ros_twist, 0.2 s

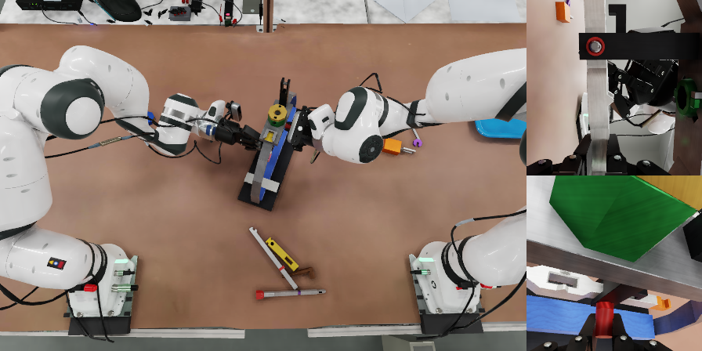R 425 -57 148, 56 45 -69, 83 -29 48, 16. L 356 12 152, -37 -93 2, 1 2 100, 17. Camera -88 36 1046, 36 0 -93, -1 -100 0

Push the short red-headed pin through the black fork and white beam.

right_twist: {linear: {x: 0.001, y: 0.002, z: 0.002}, angular: {x: 0.00, y: 0.00, z: 0.00}}
right_gripper: {position: 0.051}
left_twist: {linear: {x: -0.002, y: 0.000, z: 0.000}, angular: {x: 0.00, y: 0.00, z: 0.00}}
left_gripper: {position: 0.051}
